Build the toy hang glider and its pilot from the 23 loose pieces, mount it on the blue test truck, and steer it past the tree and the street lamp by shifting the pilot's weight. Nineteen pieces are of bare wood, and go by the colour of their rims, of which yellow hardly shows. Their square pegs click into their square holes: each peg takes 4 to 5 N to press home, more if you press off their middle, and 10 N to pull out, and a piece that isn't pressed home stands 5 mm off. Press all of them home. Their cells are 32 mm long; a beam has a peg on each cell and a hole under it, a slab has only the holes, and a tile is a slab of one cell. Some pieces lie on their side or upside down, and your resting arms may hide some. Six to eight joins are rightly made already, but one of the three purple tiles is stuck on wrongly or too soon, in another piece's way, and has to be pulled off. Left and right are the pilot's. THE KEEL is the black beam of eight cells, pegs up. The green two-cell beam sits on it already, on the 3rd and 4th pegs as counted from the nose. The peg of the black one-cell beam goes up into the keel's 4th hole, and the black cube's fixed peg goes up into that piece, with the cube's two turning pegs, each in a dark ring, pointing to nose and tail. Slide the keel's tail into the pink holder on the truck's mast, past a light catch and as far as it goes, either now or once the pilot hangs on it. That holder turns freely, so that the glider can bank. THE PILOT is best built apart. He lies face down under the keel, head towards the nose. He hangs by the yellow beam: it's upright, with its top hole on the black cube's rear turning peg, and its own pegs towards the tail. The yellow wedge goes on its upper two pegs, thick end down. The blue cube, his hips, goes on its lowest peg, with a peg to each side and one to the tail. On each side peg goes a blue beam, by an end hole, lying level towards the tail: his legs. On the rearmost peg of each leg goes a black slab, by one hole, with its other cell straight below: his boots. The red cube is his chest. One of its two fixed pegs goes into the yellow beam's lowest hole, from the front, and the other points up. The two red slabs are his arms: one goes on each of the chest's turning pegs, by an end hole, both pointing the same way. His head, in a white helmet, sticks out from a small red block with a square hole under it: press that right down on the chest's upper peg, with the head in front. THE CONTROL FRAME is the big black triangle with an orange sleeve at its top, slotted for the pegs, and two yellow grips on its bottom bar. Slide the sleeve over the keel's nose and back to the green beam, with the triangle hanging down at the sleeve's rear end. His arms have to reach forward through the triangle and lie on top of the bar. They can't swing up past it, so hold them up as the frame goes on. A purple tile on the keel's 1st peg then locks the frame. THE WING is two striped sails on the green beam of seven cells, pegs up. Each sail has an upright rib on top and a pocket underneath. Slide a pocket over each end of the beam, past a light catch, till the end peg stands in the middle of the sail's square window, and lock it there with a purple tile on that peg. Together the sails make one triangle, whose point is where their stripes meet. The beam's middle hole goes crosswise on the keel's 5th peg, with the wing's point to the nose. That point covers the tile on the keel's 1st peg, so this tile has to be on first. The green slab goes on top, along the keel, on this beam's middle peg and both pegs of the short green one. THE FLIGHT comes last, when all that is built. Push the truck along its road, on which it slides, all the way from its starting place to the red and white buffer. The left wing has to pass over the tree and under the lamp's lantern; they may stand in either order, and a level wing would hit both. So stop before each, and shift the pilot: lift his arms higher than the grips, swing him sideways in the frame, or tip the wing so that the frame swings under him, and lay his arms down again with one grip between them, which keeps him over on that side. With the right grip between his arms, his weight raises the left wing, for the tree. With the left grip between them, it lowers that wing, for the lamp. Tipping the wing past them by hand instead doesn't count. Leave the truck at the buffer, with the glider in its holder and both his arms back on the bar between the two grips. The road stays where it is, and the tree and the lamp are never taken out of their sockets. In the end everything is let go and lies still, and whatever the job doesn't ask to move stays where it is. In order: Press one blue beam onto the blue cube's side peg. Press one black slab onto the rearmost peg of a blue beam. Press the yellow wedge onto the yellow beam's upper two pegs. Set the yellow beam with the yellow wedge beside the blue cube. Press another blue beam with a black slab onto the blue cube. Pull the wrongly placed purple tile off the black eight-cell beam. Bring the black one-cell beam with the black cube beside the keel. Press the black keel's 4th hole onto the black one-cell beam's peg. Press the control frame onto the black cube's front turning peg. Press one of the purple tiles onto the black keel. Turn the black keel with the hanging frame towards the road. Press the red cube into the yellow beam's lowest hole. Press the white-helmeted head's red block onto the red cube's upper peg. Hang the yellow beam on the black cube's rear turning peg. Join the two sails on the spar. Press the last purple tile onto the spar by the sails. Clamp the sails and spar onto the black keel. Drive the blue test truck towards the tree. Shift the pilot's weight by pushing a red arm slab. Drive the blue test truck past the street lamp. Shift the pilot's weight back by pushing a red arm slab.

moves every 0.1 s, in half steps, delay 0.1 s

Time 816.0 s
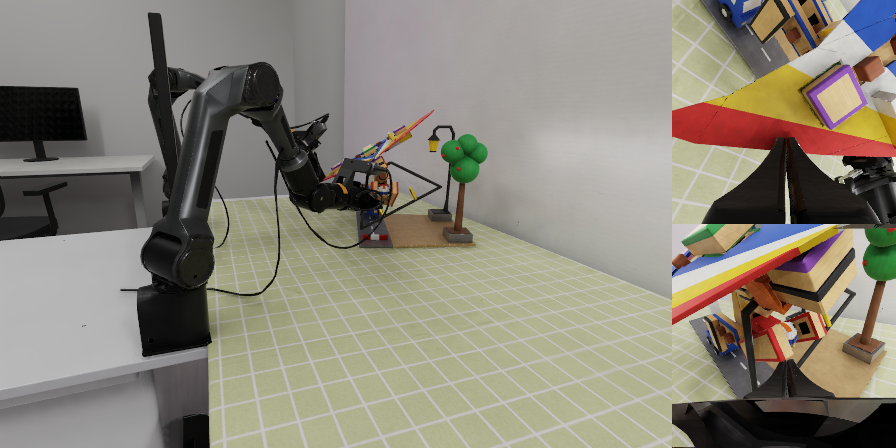C517 R522553480563518576576506436000 L489546502567574496559444442000

L500504496
L500502496
L500502496
L500502496
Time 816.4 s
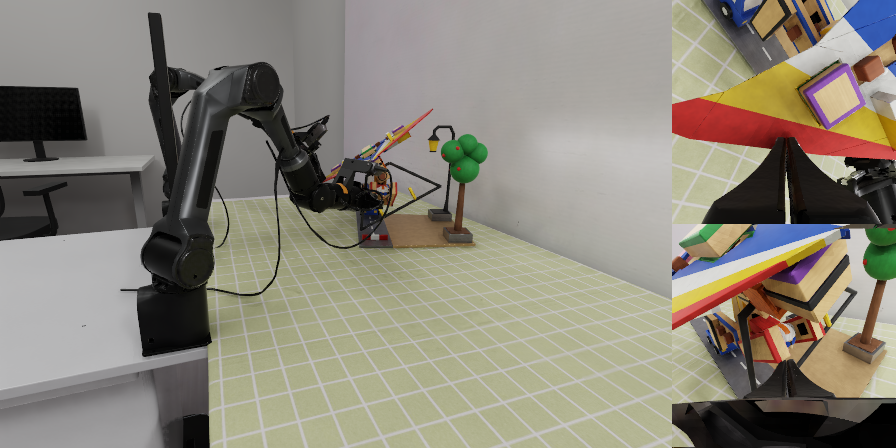C517 R522553480563518576576506436000 L489547502567574496559444442000

L500502496
L500502496
hold
hold
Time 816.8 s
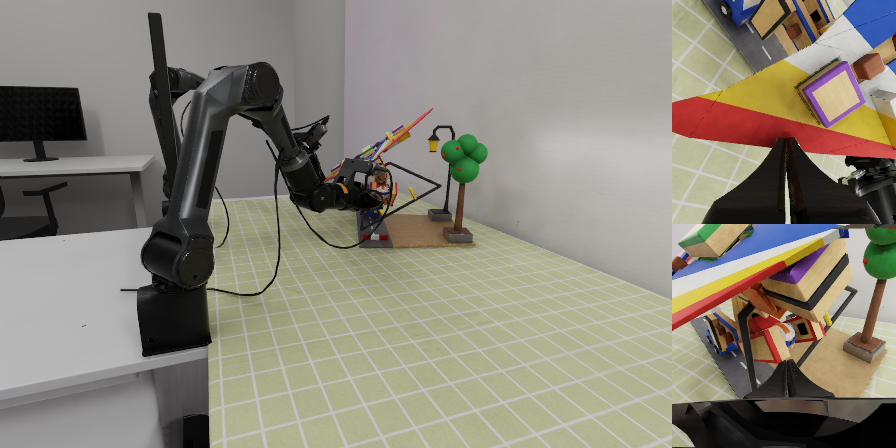C517 R522554480562519576576506436000 L489547501567574496559444442000

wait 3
R500504500502500502500 L500500500
R498510500 L500502500
R498516500
R498524500
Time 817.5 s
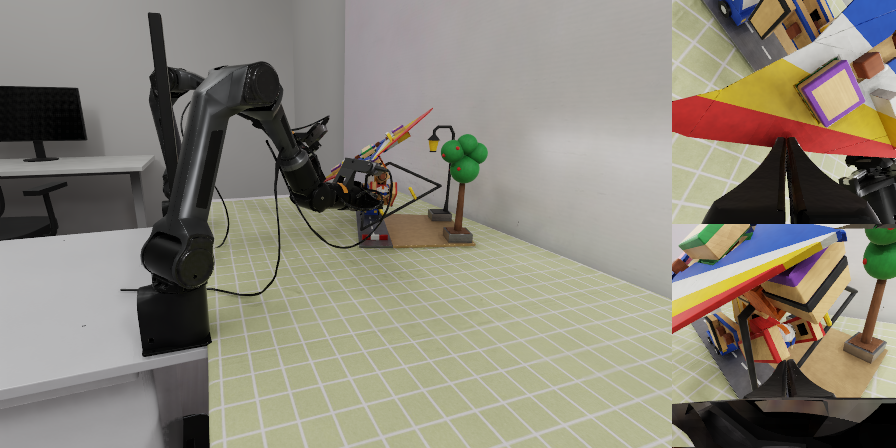C517 R522553480562518576576507436000 L489547501567574496559444442000

R498534498
R496542498
R496544500
R496546504
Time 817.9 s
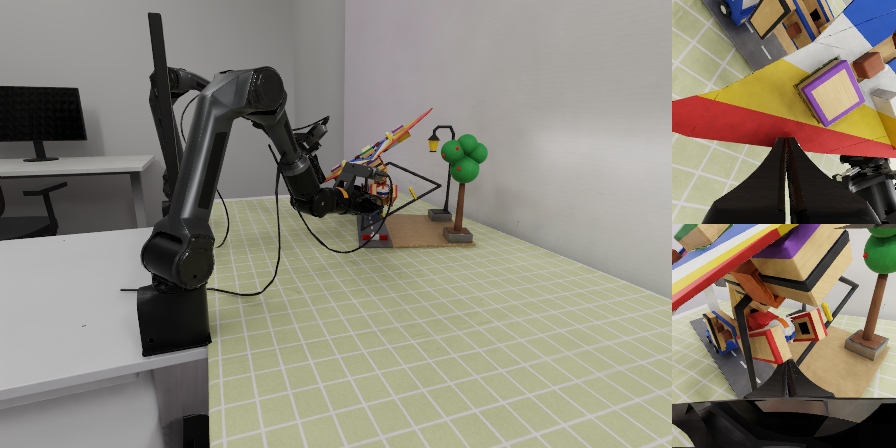C517 R522556480563517576576508436000 L489547501567574496559444442000

R496546506
R494544506
R496538506
R496534506
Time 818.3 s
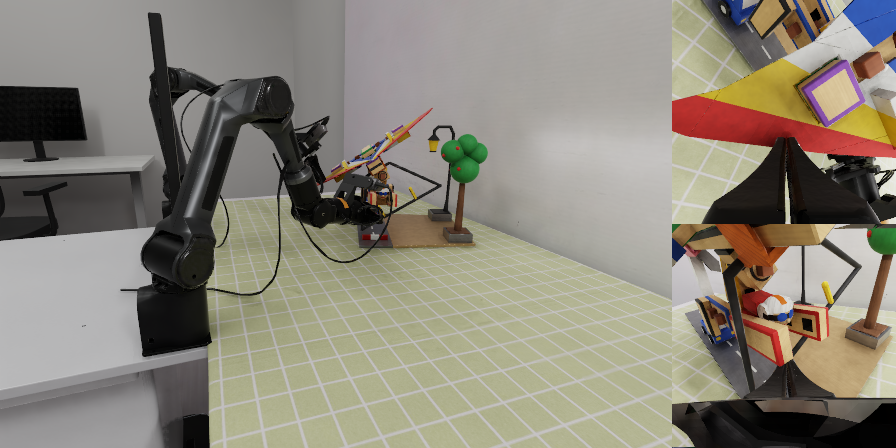C517 R522563480563519576576507435000 L489547501567574496559444442000

R496528504
R496524504502498498500
R490514493
R483506485502500500500
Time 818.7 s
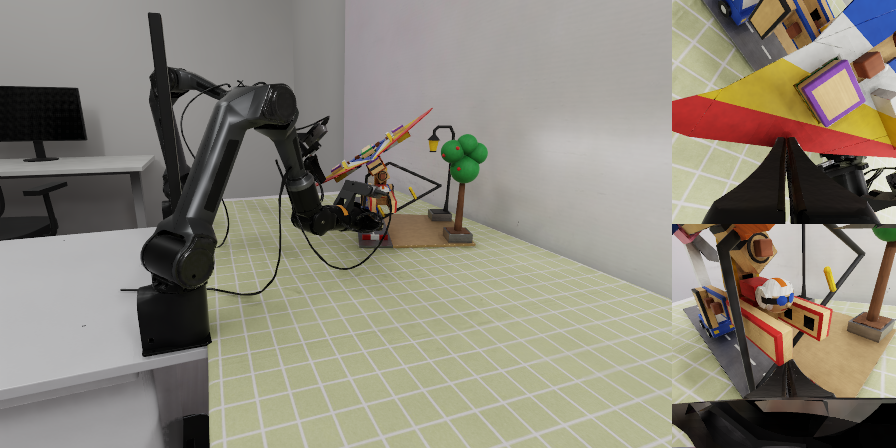C517 R522566480562518576576507436000 L489547501567574496559444442000

R471502472 L496492500502498500500
R464500462 L494484500
R466498464 L492474500
R470498466 L488462499
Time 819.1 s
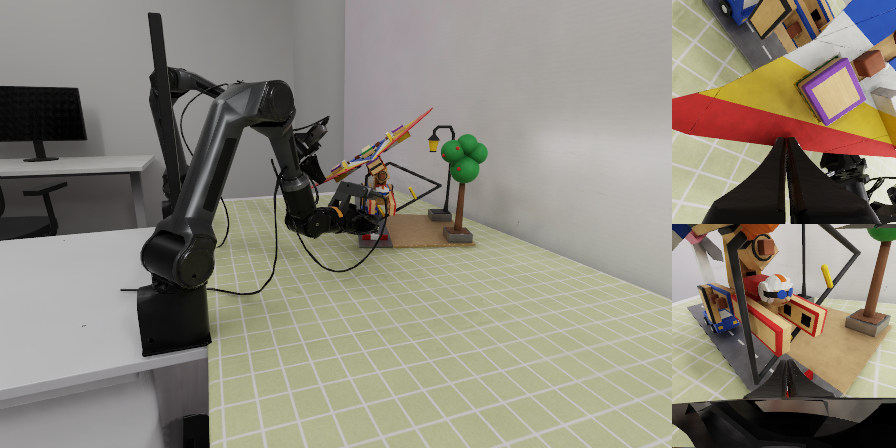C517 R519566476562518576576508436000 L489547501566575497560445442000

R481500479 L490446499
R489502487 L492436498
R494504494 L494436498
R494504494 L494440498
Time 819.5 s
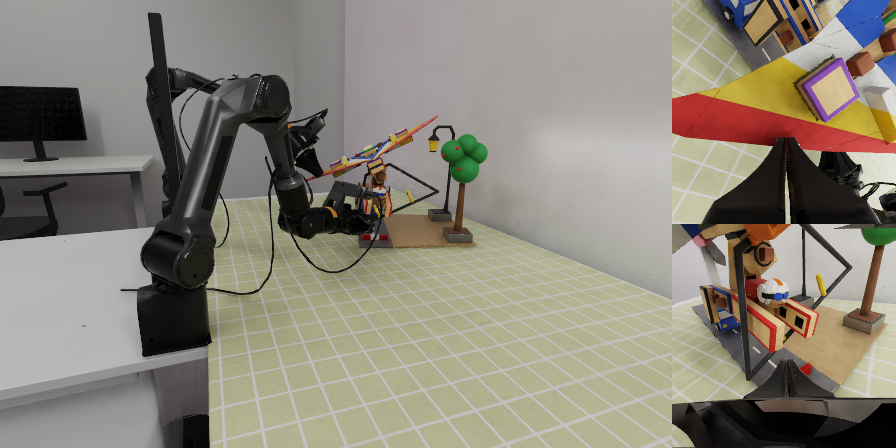C517 R516565474562518576577508436000 L487542501566575498560445442000

R494504494 L496450500
R494506494 L496456500
R494506496 L498460500
R494506496 L498462500
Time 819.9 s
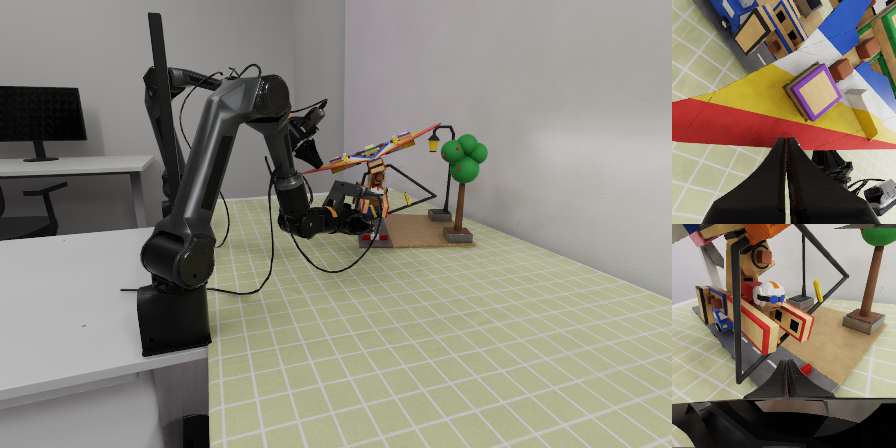C517 R516565474562517577577508436000 L487536501566575498560446441000

R494506496 L498462502
R496506494 L498462502
R496506494 L500462502
R496506496 L500466500
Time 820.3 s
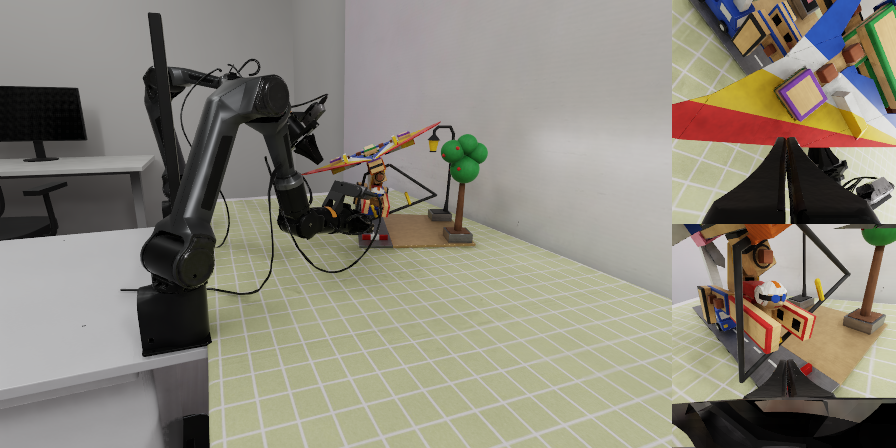C517 R516565474562517577577508436000 L487533501566575498560446441000

R498504496 L498472500
R498504496 L498478502
R498504496 L498480502
R498506496 L498480500
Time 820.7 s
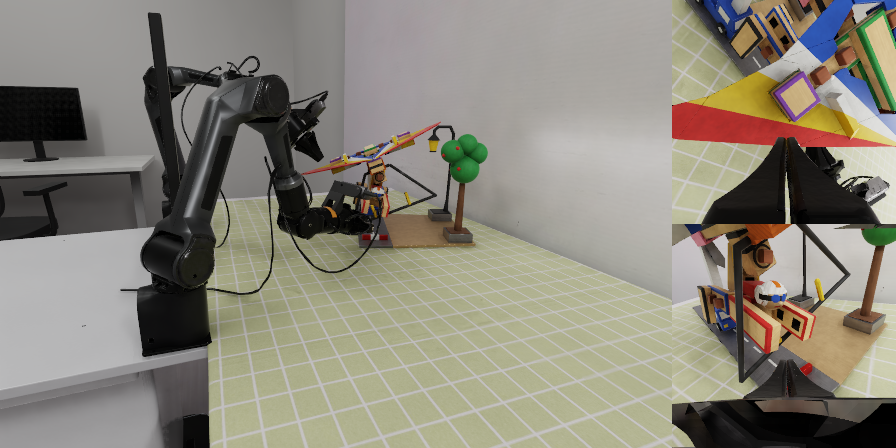C517 R516565473562517577577508436000 L487532501566575498560446441000

R498506496 L498480500
R498504496 L498480502
R498504496 L498480502
R498504498 L498480502
R498504498 L498480502
R498504498 L498480502
R498504498 L498480500
R498504498 L498480502
R498504498 L498480502
R498504496 L498480502
R500504498 L498482502
L498482502
L498484502
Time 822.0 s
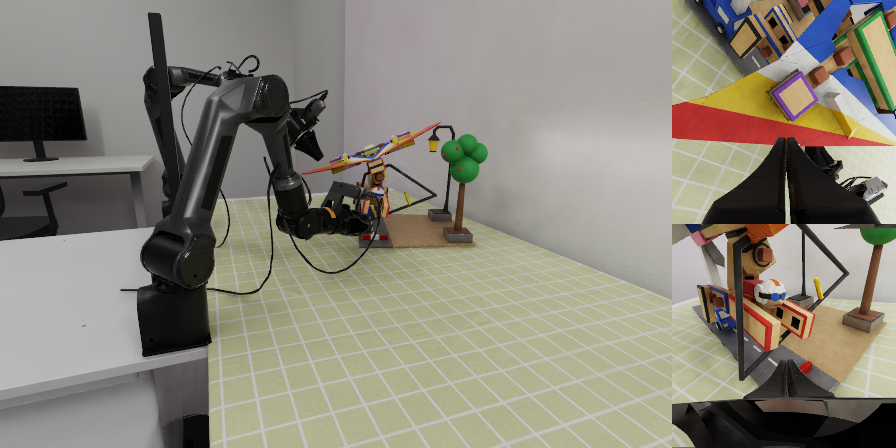C517 R515565473562517576576508436000 L487531500566575498560446441000

L498486502
L498486502
L498486502
L498486502
L498488502
L500494502
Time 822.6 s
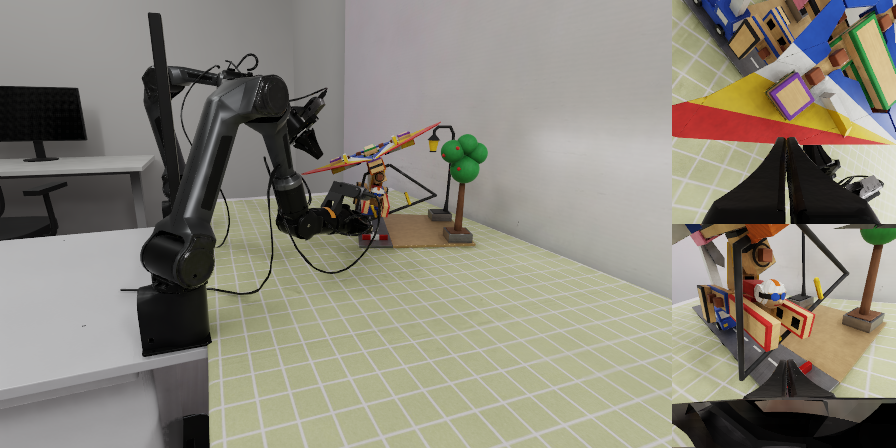C517 R515565473562517576576508436000 L487530500567575497559445441000

hold
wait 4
R485496479498502500500 L489482509500496494500
R468494458496504500500 L481466519501494488500
R460492430488512501500 L504472546499488474500
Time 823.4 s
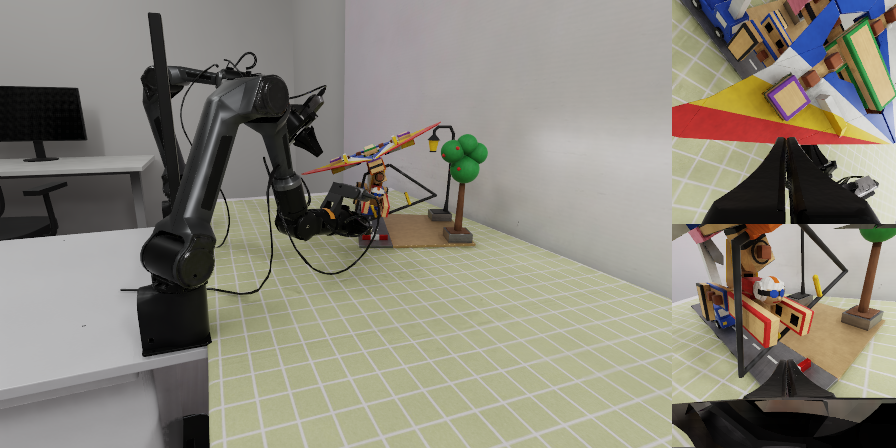C517 R514566471563519576576508435000 L487527501568573498558443442000

R458488414482522503500 L530492570500482464500
R461490398478532507500 L562514587500480456500
R462500386473538513500 L575522594500480452500
R462506376475540521500 L583536596500484452500
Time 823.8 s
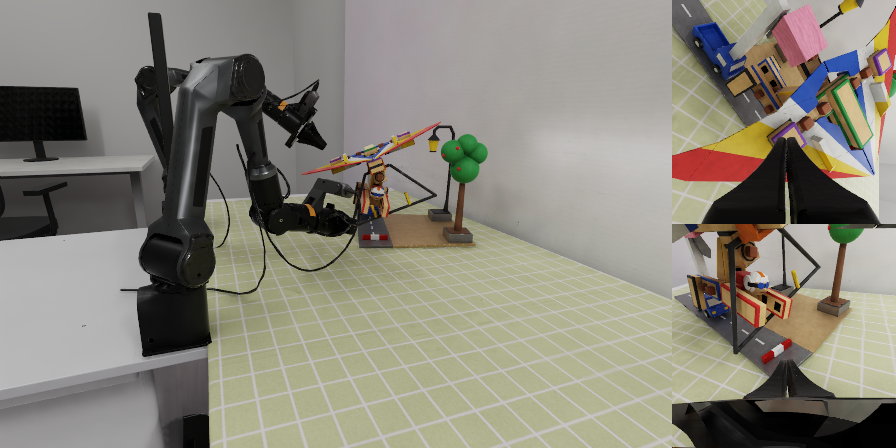C517 R508563458571526565567503426000 L491525513581558505552432448000

R461508370479540527500 L585548597498488454500
R460510376488536531500 L583558594496492456500
R460510384494534534500 L581564592492496458500
R463510400502530534500 L578570588490500457500
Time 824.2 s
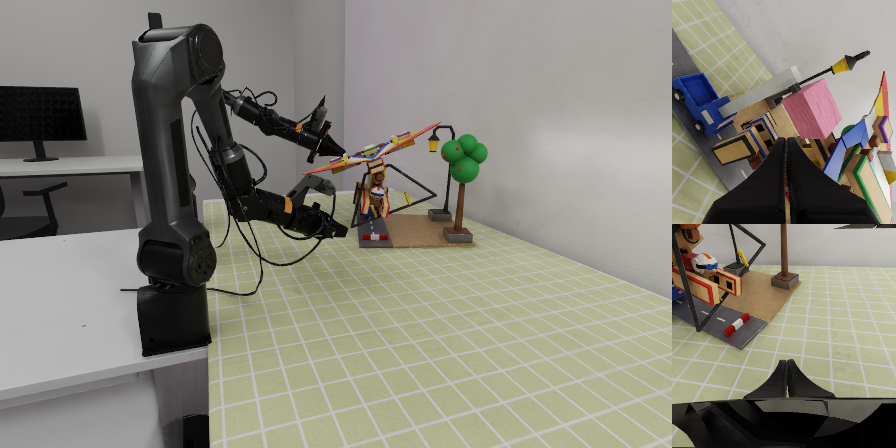C517 R502562437580540545547504412000 L505532530592536512538420453000

R464510414506526532500 L574574584488504459500
R468512430511520529500 L570568570488506463500
R471512442513516527500 L571556558490508465500
R480510467507508516500 L570532532493506474500
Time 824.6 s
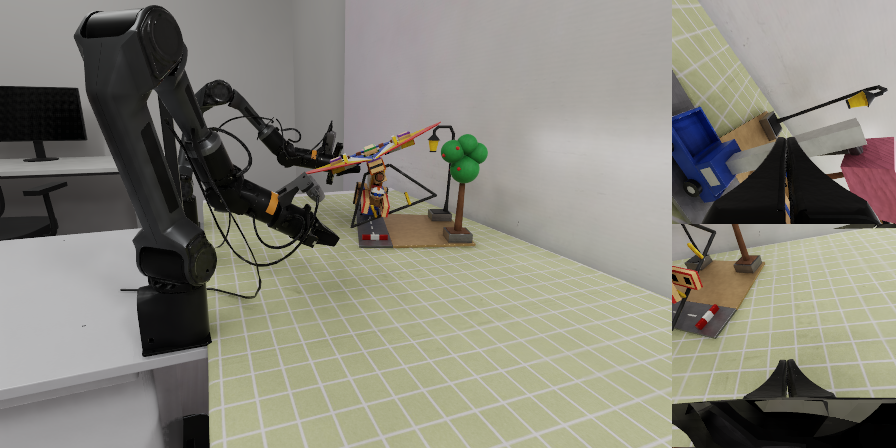C517 R497562423579551534531515406000 L518546545598519511522412458000

R487508487503502510500 L569518514495506484500
R492506498 L546506500496504492500
R494504502 L524500493498504494500
R494504502 L509504490
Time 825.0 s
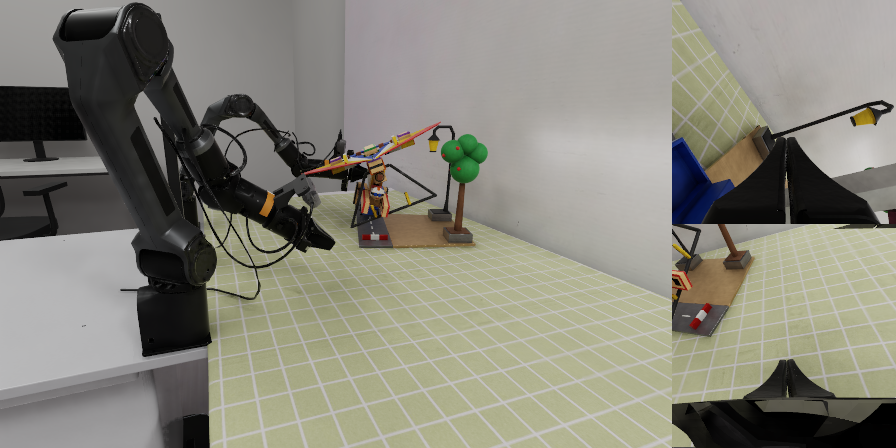C517 R496563420578554533526519406000 L527549550599510510513409460000

R494504504 L503508490
R494504502 L503506488
R494504502 L503506488
R494504502 L503506488
R494504502 L503504488
R494504502 L503504488
R496504502 L503504490
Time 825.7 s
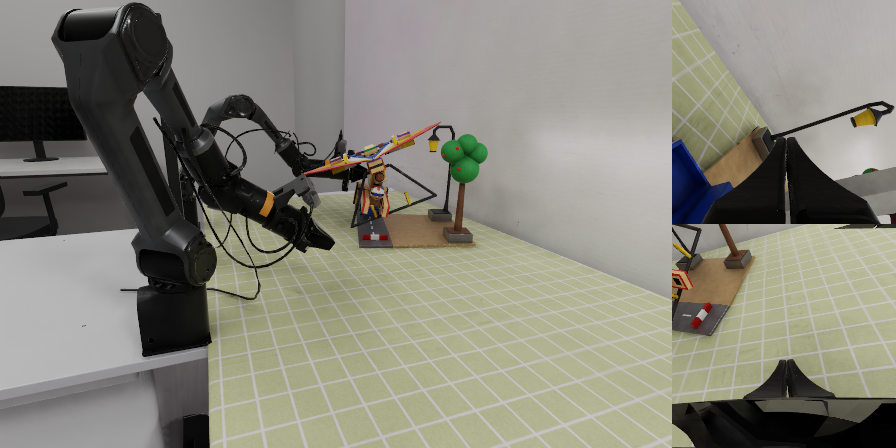C517 R496563420577554533527520406000 L527549550599510510513409460000

R498502502 L503504490
L503504488
L503504488
L503504488
L503506488
L503504488
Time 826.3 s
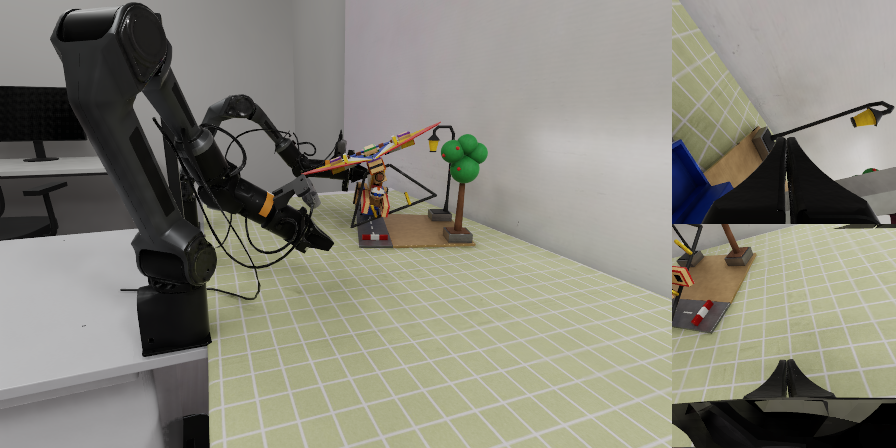C517 R495563420577555534528519406000 L527549550599510510513409460000

L503504488
L503504490
L503504490
L503504488
L503506488
L503506488
L503504488
L503504488
L503504488
L501502484
L501500480
L501502472
L500504468
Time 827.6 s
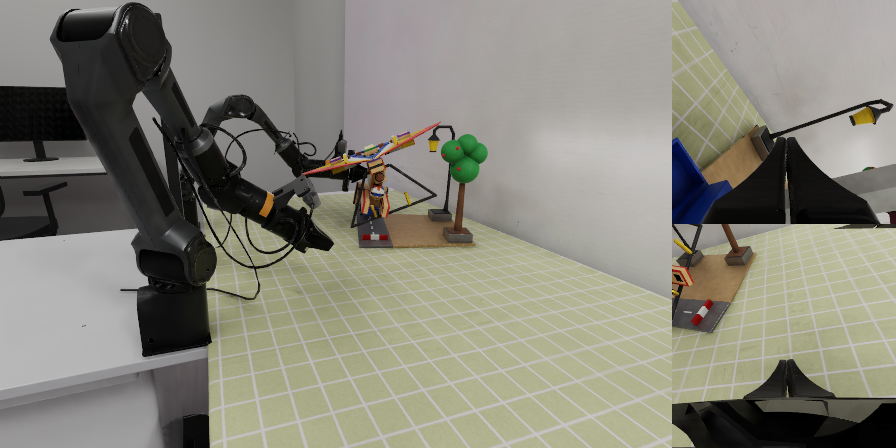C517 R495563420577555534528520406000 L528549549599510509513409460000

L500504462
L498504458
L496500452500504498500
L497500440500506498500
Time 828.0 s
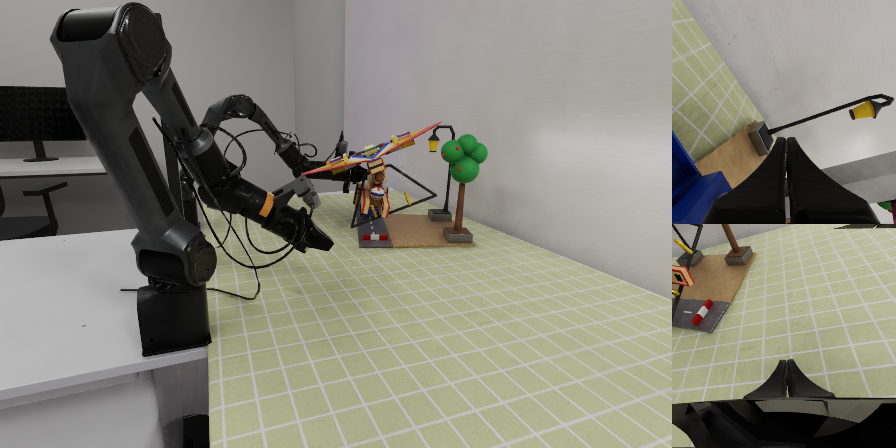C517 R495563420577555534528520406000 L528549545599510510513409460000

L498500424502508498500
L498500416502508500500
L498500414502508500500
L496500416500506500500
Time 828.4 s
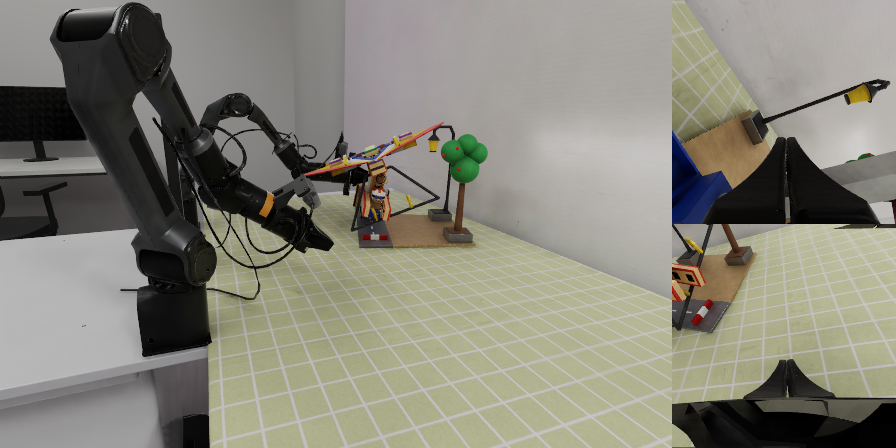C517 R495563420577555534528520406000 L528550537599510509512409460000

L494500418
L494500418
L494500418
L492500415
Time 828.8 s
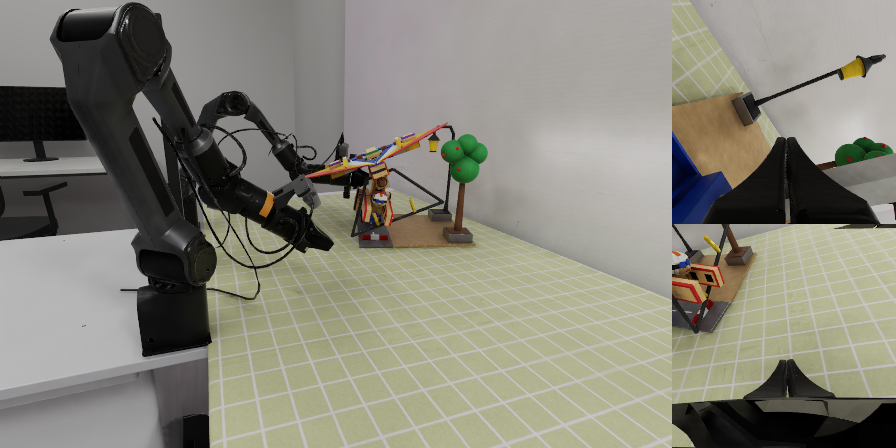C517 R495563420577555534528520406000 L528550526599510508513409461000

L492500415
L492500413
L492500417
L490500417
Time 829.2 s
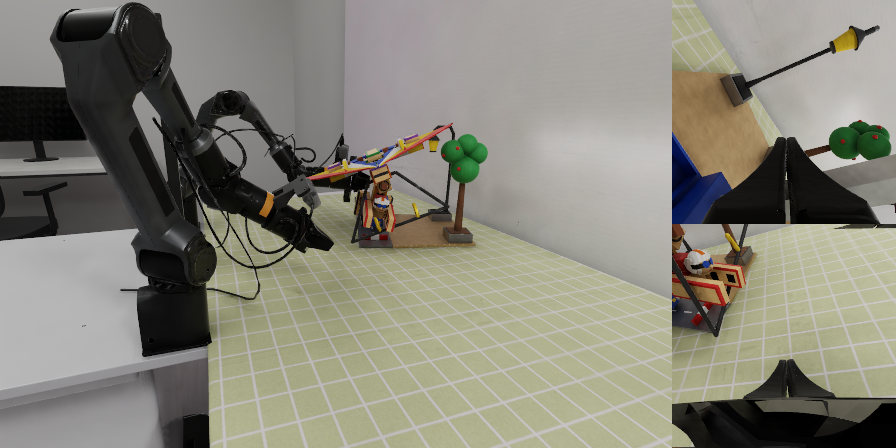C517 R495563420577555534528520406000 L528550515599510508512409461000

L490500421
L492500423
L492500429
L493498434
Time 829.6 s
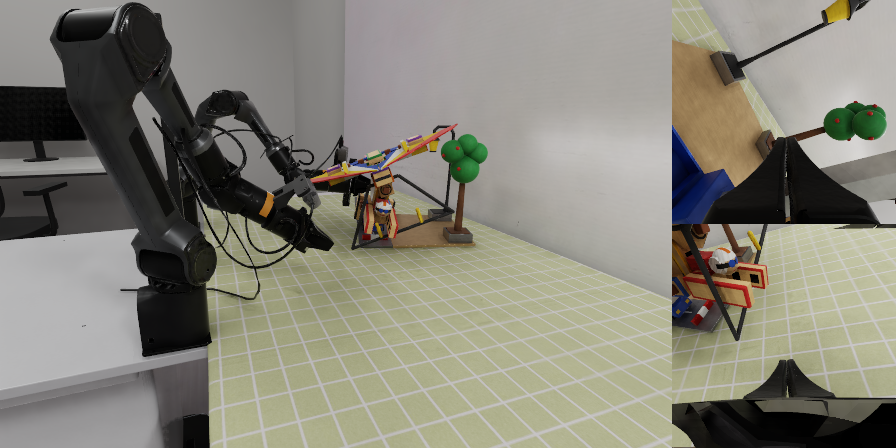C517 R495563420577555534528520406000 L527551504599510508513409460000

L496496452
L498496456500504498500
L500496458
L500498462
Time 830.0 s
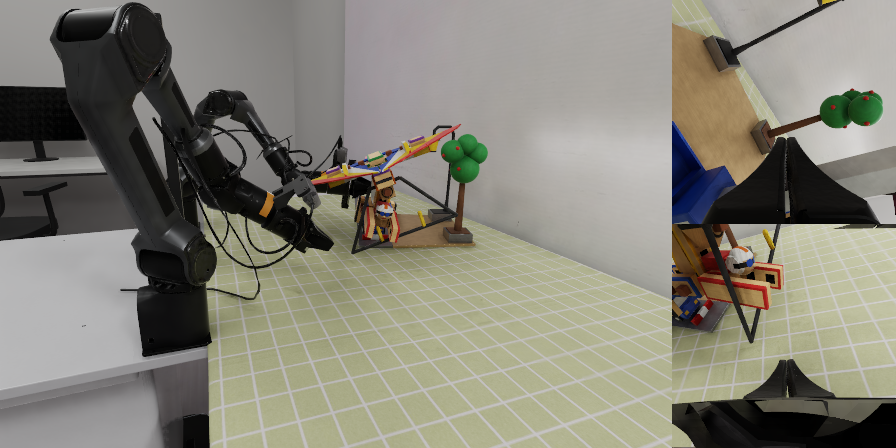C517 R495563420577555534528520406000 L526551498599511508513409460000

L500496462
L500498464
L500498468
L500498468502506498500
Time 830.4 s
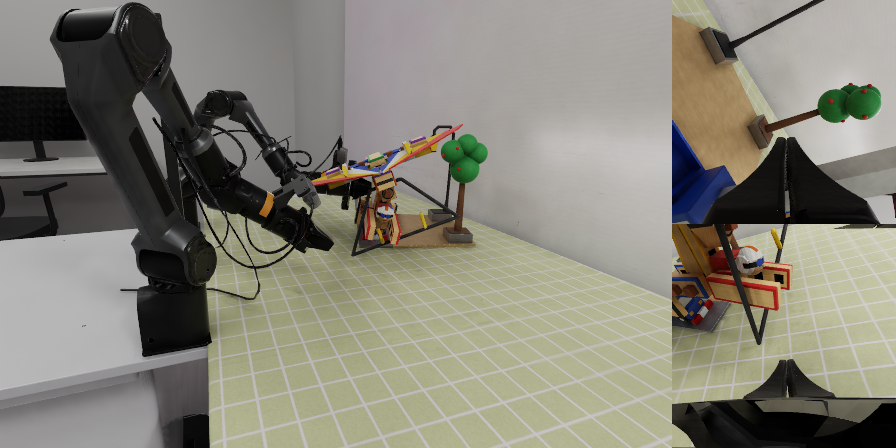C517 R495563420577555534528519406000 L526551494599511508513409461000

L500498468502508500500
L500498468502508500500
L498500466504508500500
L498500462504510500500
